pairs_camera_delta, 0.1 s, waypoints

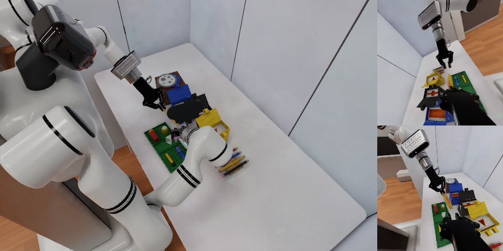R -31 15 831, -27 -11 96, 94 -25 23, 20. L -96 -65 882, 65 71 26, -76 64 12, 4. Camera 847, 0 -61 -80

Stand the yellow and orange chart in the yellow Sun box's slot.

R: position x=+0 y=-3 z=-3 rotation rx=-1.4 ry=+0.7 rz=-1.6 grip=-1 | L: position x=+9 y=+5 z=-7 rotation rx=-1.9 ry=-2.1 rz=+4.4 grip=-4
